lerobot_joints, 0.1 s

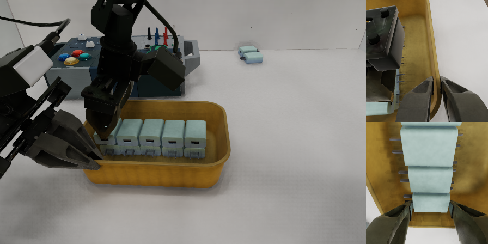R joints 60 31 9 9 34 145, 238 126 60, 4 29 -96, -100 6 -2, 47. L joints -9 19 72 79 -49 12, 144 124 59, -2 -72 -69, -98 15 -13, 6. Camera -101 -9 310, 80 2 -60, 1 -100 -2
{"right_j1.pos": 60.1, "right_j2.pos": 30.6, "right_j3.pos": 9.2, "right_j4.pos": 9.2, "right_j5.pos": 34.1, "right_j6.pos": 144.8, "right_grip.pos": 69, "left_j1.pos": -9.0, "left_j2.pos": 19.2, "left_j3.pos": 72.2, "left_j4.pos": 78.6, "left_j5.pos": -49.2, "left_j6.pos": 12.5, "left_grip.pos": 9}

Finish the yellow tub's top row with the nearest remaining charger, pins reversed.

{"right_j1.pos": 59.8, "right_j2.pos": 31.0, "right_j3.pos": 9.3, "right_j4.pos": 9.3, "right_j5.pos": 33.8, "right_j6.pos": 144.1, "right_grip.pos": 54, "left_j1.pos": -9.0, "left_j2.pos": 19.2, "left_j3.pos": 72.2, "left_j4.pos": 78.6, "left_j5.pos": -49.2, "left_j6.pos": 12.5, "left_grip.pos": 0}
